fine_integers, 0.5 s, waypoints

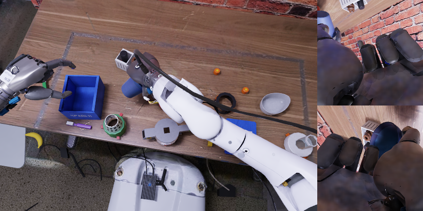R 512 109 153, 23 -8 -97, -83 -54 -16, 68, tips -58 -126 233, -61 -209 234, -20 -138 138, 3 -141 131, 16 -149 122. L 446 323 223, 37 -45 -81, 91 0 42, 67, tips -78 134 215, -79 212 215, -36 150 119, -14 155 117, 2 161 108. Camera 187 0 810, 36 6 -93, 17 -99 0
51241,10940,15281,-26894,14860,-3789,6756,-5821,-12642,23347,-6072,-20850,23417,-2026,-13794,13778,295,-14105,13121,1630,-14887,12224,44633,32261,22281,18725,16843,-336,6675,-7759,13389,21460,-7887,21238,21474,-3643,15005,11869,-1433,15540,11689,206,16060,10845

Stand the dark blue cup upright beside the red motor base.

51706,10194,13315,-28280,14254,-9070,2475,-5831,-12615,23348,-6058,-20824,23420,-2026,-13794,13778,296,-14104,13122,1629,-14887,12224,44513,36999,20297,21588,15730,3614,5979,-7649,13669,21455,-7762,20970,21492,-3643,15005,11869,-1433,15540,11689,206,16059,10845
